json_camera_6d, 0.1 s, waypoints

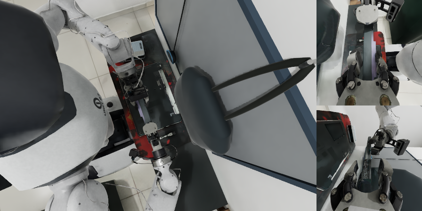R -41 84 736, -35 -92 15, 0 -16 -99, 60. L -73 1 740, 32 84 43, -93 36 0, 36. Camera 967, 0 -16 -99
{"right": {"position": [-0.041, 0.084, 0.736], "rotation": [-0.935, 0.351, -0.055, -0.003, -0.162, -0.987], "gripper": 0.060}, "left": {"position": [-0.073, 0.001, 0.740], "rotation": [0.154, 0.401, -0.903, -0.935, 0.355, -0.001], "gripper": 0.036}}

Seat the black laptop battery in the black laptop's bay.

{"right": {"position": [-0.039, 0.084, 0.736], "rotation": [-0.938, 0.342, -0.053, -0.005, -0.169, -0.986], "gripper": 0.061}, "left": {"position": [-0.073, 0.001, 0.740], "rotation": [0.148, 0.393, -0.907, -0.935, 0.355, 0.001], "gripper": 0.000}}
